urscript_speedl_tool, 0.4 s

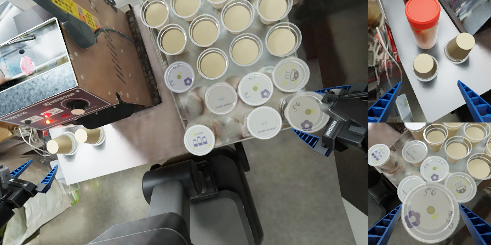R 190 529 -8, -51 84 20, 47 7 88, 96. L -622 587 -197, 8 81 58, 99 -1 -12, 101. Camera 719, -20 98 -7, 98 20 0

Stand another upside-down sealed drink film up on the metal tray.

speedl(in_tool([-0.027, 0.021, -0.006, -0.10, -0.12, -0.12]), a=5) # right
rq_move(116) # right
speedl(in_tool([-0.012, -0.024, 0.046, 0.00, 0.00, 0.00]), a=5) # left
rq_move(0) # left
